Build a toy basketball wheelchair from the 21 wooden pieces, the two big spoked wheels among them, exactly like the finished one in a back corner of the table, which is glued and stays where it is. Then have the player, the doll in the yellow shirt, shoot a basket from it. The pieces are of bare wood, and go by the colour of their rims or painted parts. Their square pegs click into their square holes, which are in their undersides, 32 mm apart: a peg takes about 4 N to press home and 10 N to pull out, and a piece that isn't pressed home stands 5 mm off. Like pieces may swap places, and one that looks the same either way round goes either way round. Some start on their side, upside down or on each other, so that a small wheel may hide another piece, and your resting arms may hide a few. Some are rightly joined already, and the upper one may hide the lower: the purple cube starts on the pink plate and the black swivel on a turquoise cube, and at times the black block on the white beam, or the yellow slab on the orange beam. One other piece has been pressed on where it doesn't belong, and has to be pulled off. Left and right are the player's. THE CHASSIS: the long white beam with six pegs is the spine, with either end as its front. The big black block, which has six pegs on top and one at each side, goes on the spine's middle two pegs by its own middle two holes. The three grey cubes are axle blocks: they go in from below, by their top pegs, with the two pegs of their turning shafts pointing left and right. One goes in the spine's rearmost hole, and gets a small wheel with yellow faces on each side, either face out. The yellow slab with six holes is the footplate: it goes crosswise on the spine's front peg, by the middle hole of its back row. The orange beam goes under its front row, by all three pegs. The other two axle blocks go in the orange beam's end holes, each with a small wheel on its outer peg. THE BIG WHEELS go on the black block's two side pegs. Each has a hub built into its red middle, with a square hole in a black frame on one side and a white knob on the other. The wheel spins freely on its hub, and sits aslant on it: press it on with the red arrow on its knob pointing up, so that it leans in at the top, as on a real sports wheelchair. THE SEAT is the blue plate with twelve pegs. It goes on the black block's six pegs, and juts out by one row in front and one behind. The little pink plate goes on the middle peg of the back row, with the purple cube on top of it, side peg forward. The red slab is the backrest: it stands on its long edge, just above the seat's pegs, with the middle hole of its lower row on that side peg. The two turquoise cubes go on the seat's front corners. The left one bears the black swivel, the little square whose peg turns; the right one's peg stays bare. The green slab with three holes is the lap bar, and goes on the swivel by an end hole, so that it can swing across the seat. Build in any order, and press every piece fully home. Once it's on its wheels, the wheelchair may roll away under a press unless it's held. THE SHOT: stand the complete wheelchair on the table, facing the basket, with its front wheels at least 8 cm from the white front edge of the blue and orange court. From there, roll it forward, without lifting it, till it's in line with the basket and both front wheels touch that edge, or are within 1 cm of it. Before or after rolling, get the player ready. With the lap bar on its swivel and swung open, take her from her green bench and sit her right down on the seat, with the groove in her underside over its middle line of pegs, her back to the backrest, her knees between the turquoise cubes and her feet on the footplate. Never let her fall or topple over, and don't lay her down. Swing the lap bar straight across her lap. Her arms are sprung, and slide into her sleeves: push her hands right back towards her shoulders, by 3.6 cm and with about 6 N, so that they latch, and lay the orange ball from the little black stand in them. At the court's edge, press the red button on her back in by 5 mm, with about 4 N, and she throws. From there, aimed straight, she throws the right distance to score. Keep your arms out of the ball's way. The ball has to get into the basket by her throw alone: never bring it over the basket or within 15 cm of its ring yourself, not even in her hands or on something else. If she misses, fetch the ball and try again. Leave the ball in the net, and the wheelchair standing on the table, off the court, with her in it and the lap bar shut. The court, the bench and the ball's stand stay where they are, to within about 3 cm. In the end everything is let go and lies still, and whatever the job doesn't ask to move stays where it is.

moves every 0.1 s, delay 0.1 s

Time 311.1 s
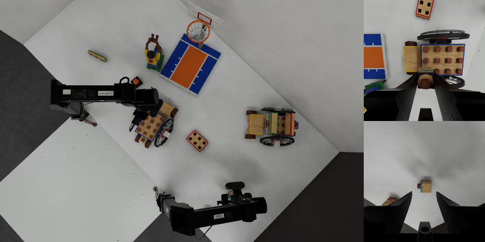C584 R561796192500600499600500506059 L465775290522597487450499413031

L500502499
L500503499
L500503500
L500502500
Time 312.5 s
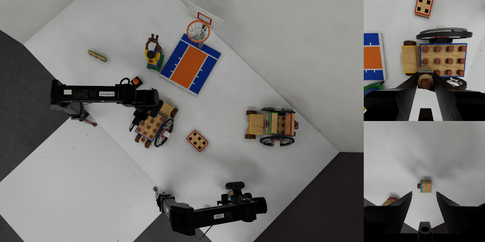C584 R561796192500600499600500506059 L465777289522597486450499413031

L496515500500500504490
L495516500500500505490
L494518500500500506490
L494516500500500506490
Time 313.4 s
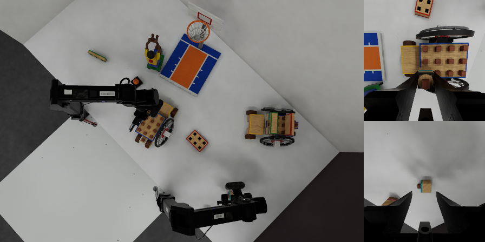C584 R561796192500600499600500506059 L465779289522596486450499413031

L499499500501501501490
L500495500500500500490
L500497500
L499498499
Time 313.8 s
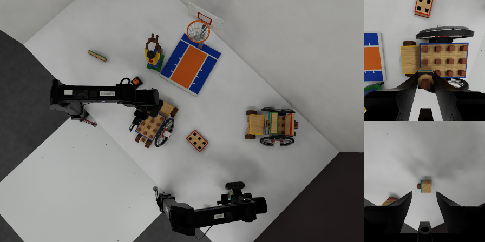C584 R561796192500600499600500506059 L465778290522597486450499413031

L499498499
L499498499
L499498499
L499498499
L499498500
L500498500
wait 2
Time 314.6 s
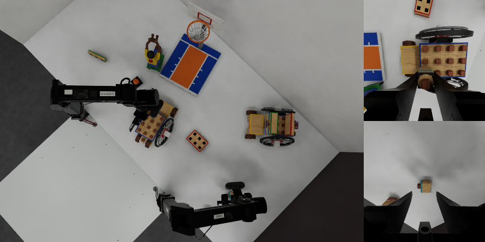C584 R561796192500600499600500506059 L465778290521597486450498413031

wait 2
R500515500
R500531500501499499500
R502530500
R505521501
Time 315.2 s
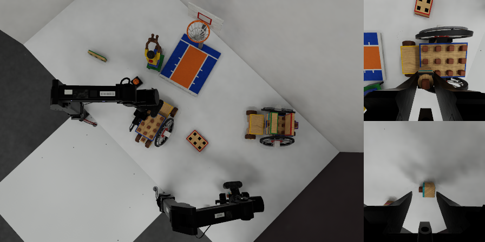C584 R559805192498600500600502506059 L465778290521597486450498413031

R505513501
R504511500
R503506500
R502503501
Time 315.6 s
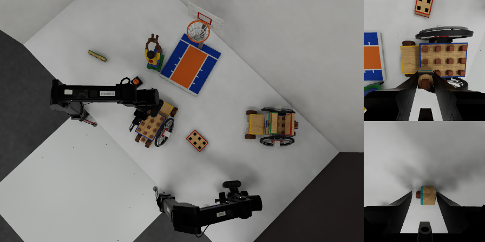C584 R560809192500600500600500506059 L465778290521597486450498413031

R501501501
hold
hold
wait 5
R500501500500500500460 L500500499500500500514
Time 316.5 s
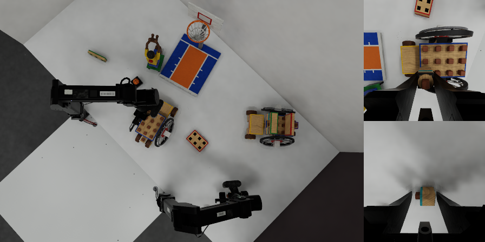C584 R561809192500600500600500507059 L465778290521597486450498413031

R500500500500500500460 L500500499500500500513
R500500500500500500460 L500500500501500500511
R500500500500500500460 L497504502
R501500500500500500460 L497505503
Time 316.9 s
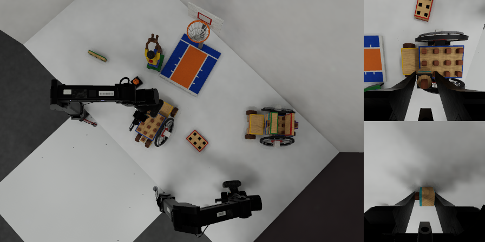C584 R561809192500600500600500507042 L466777289523596485450498414043

R500500500500500500460 L497505503
L498504502
R500493501 L497495502
R500486502 L496486503
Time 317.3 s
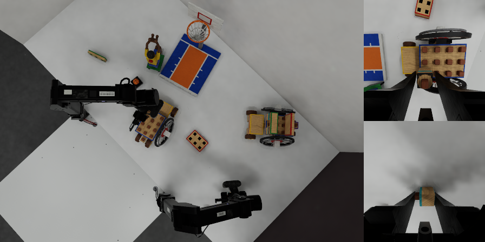C584 R561809192500600500600500507042 L465777289521597486450499413043

R498478521506506501490 L500476502498501498500
R495475539512511502490 L504471501497502496500
R488475558519516505490 L528476490491506488500
R484476567522519508490 L550482480487509481500
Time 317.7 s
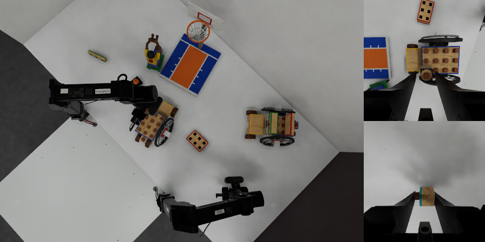C584 R560802202499600510600501500042 L467769290526595484449499414043

R478474569523520512490 L566482474484512474500
R475472568522520515490 L571476473483514469500
R470468564520520519490 L569469472483517466500
R467466562519519522490 L565465473484519466500
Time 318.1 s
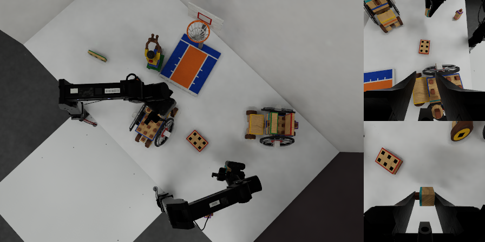C584 R551793228489592538596519480042 L490763281549578461437500422043

R462462557517517525490 L551471475489517471500
R459460554515515527490 L538479478492513477500
R456457549513513530490 L521488486496508487500
R454456545511511532490 L510493492498504494500
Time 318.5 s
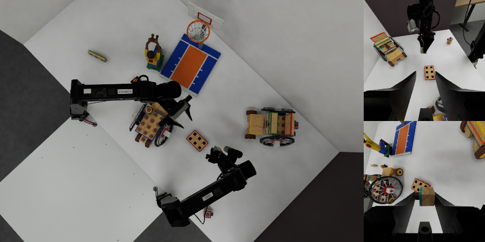C584 R536779250471575559579553471042 L508755273561554442426512434043

R453455537508509533490 L503496497499502497500
R454455532506507533490 L502497497
R468467520503504524490 L502498498
R482480510501502514490 L501499498
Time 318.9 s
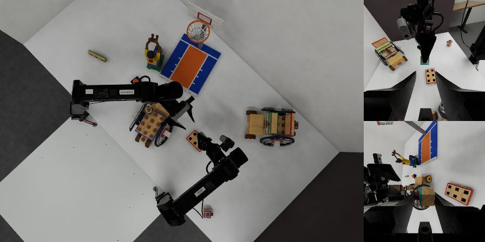C584 R517762265449551569545584471042 L509754272562551440426514435043

R494491503500502506490 L501499498
R498495501 L501499498
R500497500
R501498501
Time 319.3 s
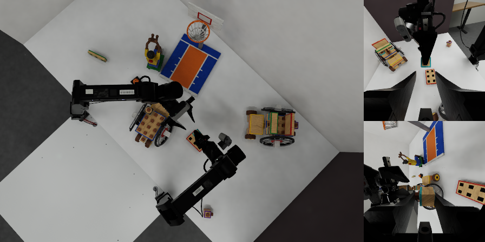C584 R516761266447548570539587470042 L509754272562550440425514435043

R501498501
R501498500
hold
hold
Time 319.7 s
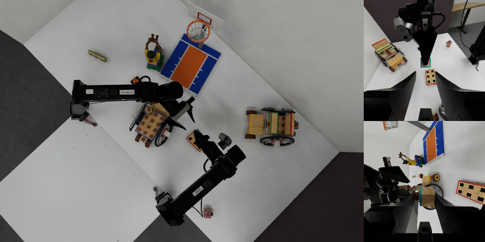C584 R516760266448548570540587470042 L509754271562550439425514435043

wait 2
L509508491
L518516481501499501500
L518516482
L514509488
L510503495
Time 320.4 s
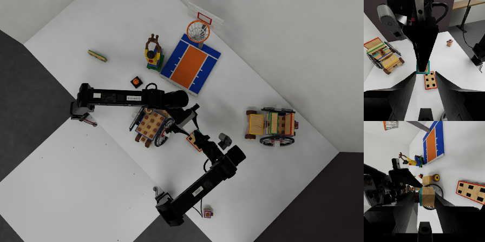C584 R516760266448548570540587470042 L514760265560551439424514436043

L508502497
L506501500
L504499502
L502498502
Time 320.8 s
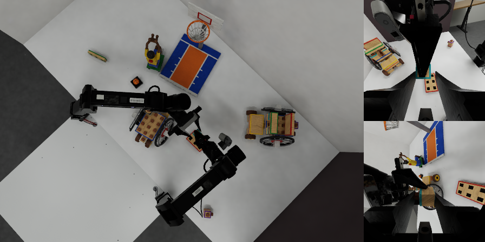C584 R516760266448548570540587470042 L516761263561551439424514436043

L502498502
L502499502
L502499502
L501499502
hold
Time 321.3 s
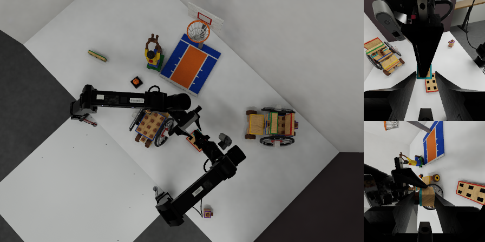C584 R516760266448548570540587470042 L517761263561551440425514435043

hold
L500499500500500499460
L500499500500500499460
L499500499499500500470
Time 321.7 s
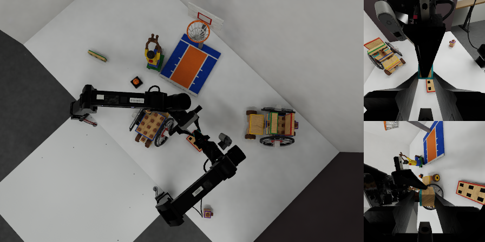C584 R516760266448548570540587470042 L517761264562551441426515435031

L499500499499500500470
L499500499500501500470
hold
hold
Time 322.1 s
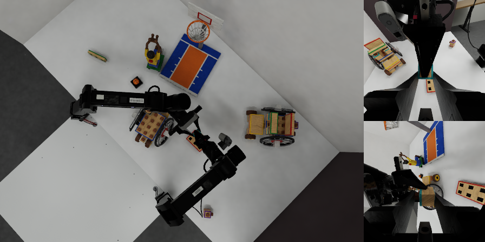C584 R516760266448548570540587471042 L517761264562551441426515435031

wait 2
R500501501500500500516
R500500500500500500516
R500501500500500500513
hold
L502500501
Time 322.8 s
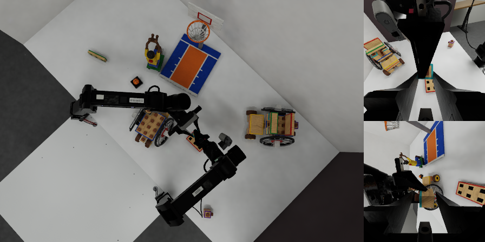C584 R516760266448548571541587471057 L516761263561551440425514435031

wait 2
R503497494
R507493489
R513487482501499498500 L501500501
R516484477502499497500 L500499501
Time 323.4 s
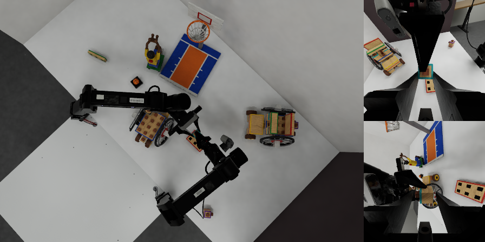C584 R518758263448548571540587470057 L517761263562551440425514435031

R509489483501499499500 L496491504500498502490
R502496492499498501500 L491484507501496504490
R499499498 L470490519503491512490
R499500499 L452499530506486519490
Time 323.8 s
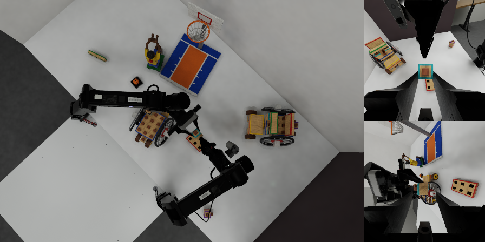C584 R522754258448548571541587471057 L514758265562554443427513433031

L440511536508483523490
L434520536508482524490
L432523533508483524490
L432522531508484522490
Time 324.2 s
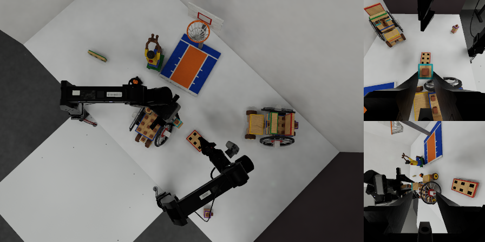C584 R522754258448548571541587471057 L492760277554574461440503420031

L447529523506489516490
L463536516505492511490
L483529508503496506490
L495516504
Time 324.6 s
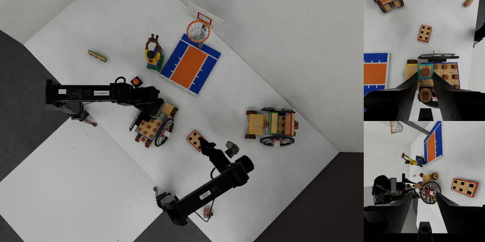C584 R522754258448548570541586471057 L473774285541588475450498413031

L500504501
hold
hold
L498499501
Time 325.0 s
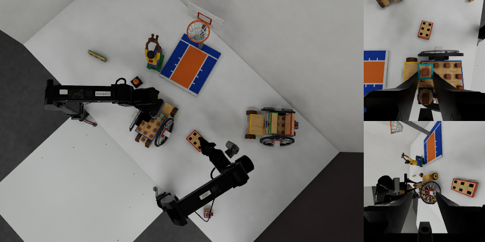C584 R522754258448548570541586471057 L474775285542587475451499413031

L498500501
hold
hold
hold
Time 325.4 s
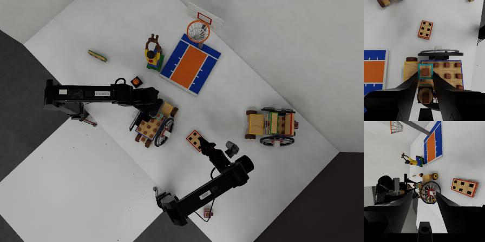C584 R522754258448548570541586471057 L473775285542587475451499413031

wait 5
L502500499
L504501498
L507502496500500499490
L509502495
L508501495
L506500497
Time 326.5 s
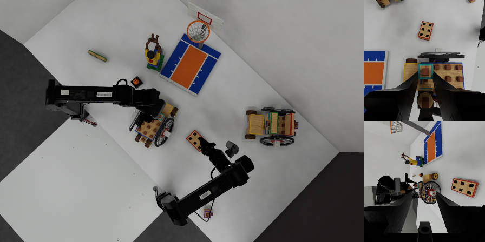C584 R522754258448548570541586471057 L475776284543587475451499413031

L504500498
L503501498
L502501498
L501502499
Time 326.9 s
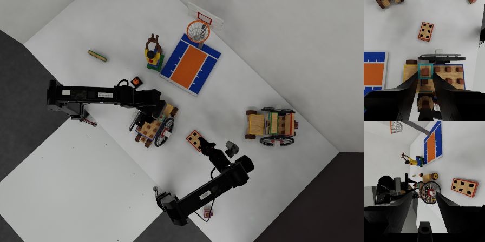C584 R522754258448548570541586471057 L476776284543587475451499413031

L501502499
L501502499
L501502499
L501502499
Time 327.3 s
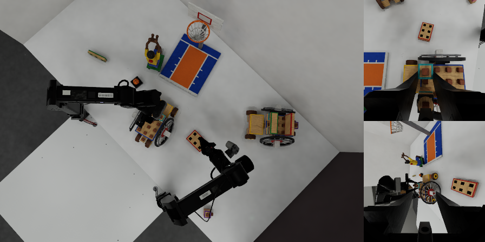C584 R522754258448548570541586471057 L476776284543587475451499413031

L501502499
L500502500
L500503500
L500503500
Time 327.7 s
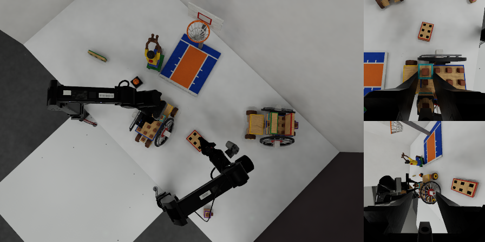C584 R522754258448548570541586471057 L476777284543587475451499413031

L500502500
L500503500
L500503500
L500503500
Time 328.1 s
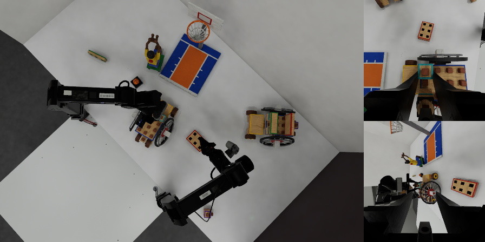C584 R522754258448548570541586471057 L477778284543587475451499413031

hold
hold
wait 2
L498504500499500501490
L496507500499500502490
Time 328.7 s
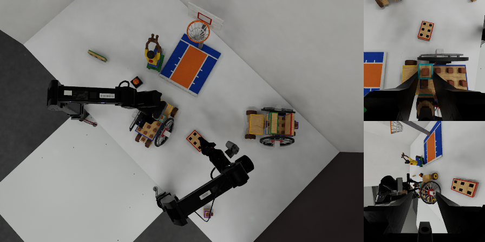C584 R522754258448548570541586471057 L477779284543587475451499413031

L495510500499500504490
L493513500500500505490
L492515500500500506490
L490517500500500507490
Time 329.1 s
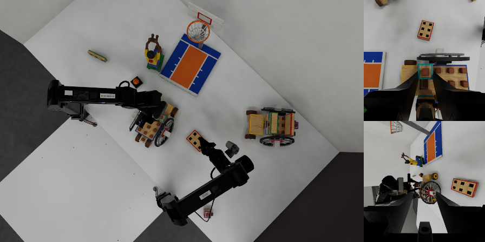C584 R522754258448548570541586471057 L477780284543587475451499413031

L489518500500500508490
L488521500500500509490
L486523501500500509490
L485526500500500510490
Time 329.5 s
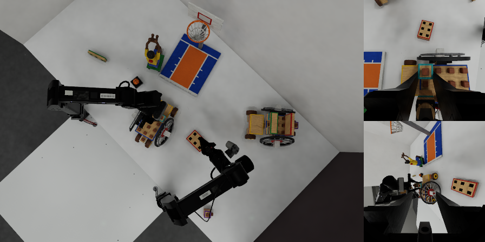C584 R522754258448548570541586471057 L476780284543586474451499413031

L485526500501500511490
L485525500501500511490
L485525500501500511490
L485525500501500511490
L489517500501500508490
L493509500501500505490
L497502500501500502490
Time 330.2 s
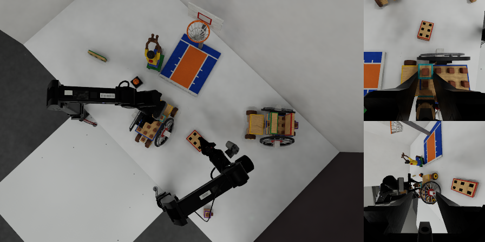C584 R522754258448548570541586471057 L476780284544586474451498413031

L501495500501500499490
L500497500
hold
hold
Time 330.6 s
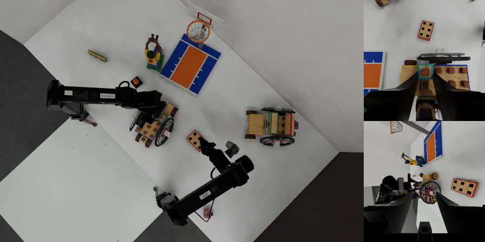C584 R522754258448548570541586471057 L477780284544586475451499413031

hold
L500498500
L500497500
L500497500
L500497500
L500497500
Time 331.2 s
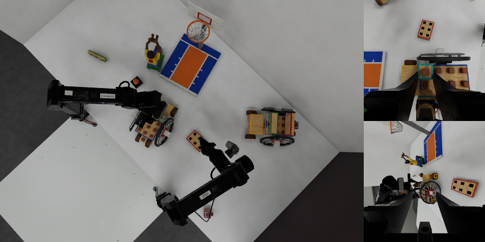C584 R522754258448548570541586471057 L476780284543587475451499413031

L500497500
L501497500
L501497500
L501497499
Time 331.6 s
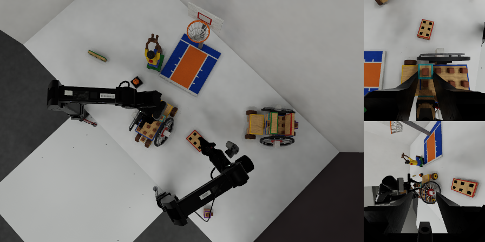C584 R522754258448548570541586471057 L476780284542587475451499413031

L502498499
L502498499
L502498499
L502498499
L502498499
L502498499
L501498499
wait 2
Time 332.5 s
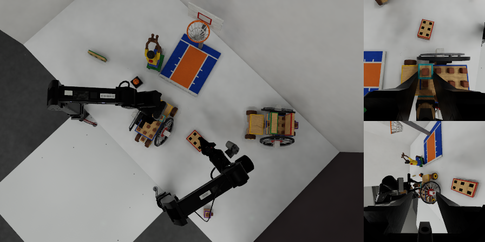C584 R522754258448548570541586471057 L476779284543587475451499413031

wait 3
L501500500499500500514
L501500500499500500509
L500500500500500500506
L495508503502499504500
L494510504502499505500
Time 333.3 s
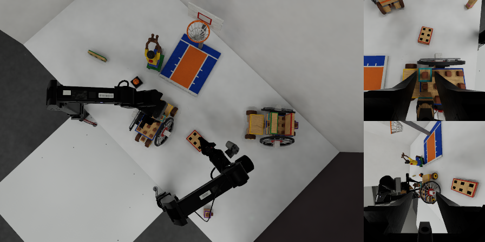C584 R522754258448548570541586471057 L478777283546585473451499413040

L495509503502499504500
L494498504
L492490505
L489475508
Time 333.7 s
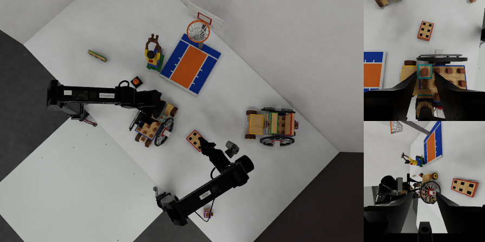C584 R522754258448548570541586471057 L475777284543587475452498412040

L487465510500499500500
L487471525498488504500
L488483538495478508500
L485501556492465512500
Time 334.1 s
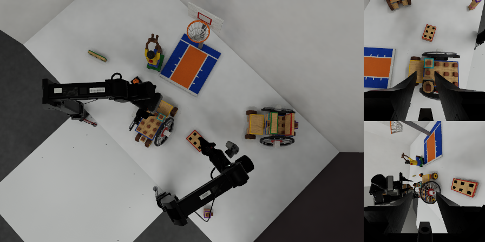C584 R522754258448548570541586471057 L472767291544587478460497408040

L482512565491457513500
L476516569490452513495
L472517567490451513495
L466516564490451511495
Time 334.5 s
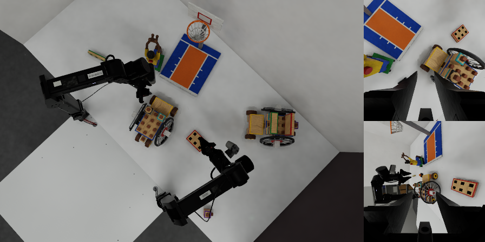C584 R522754258448548570541586471057 L465770316539592491517483403037

L462516562490450511500
L456515558490449510500
L452514554490449509500
L447514549490448509500
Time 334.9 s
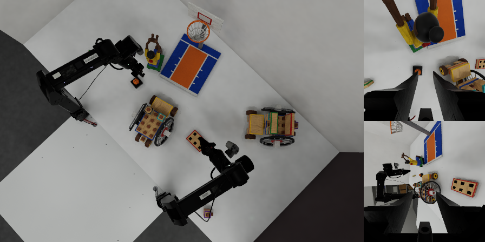C584 R522754258448548570541586471057 L450776341529596501574478437033

L444514546491448508500
L440513539491448508500
L438513535491448508500
L435512528491448508500
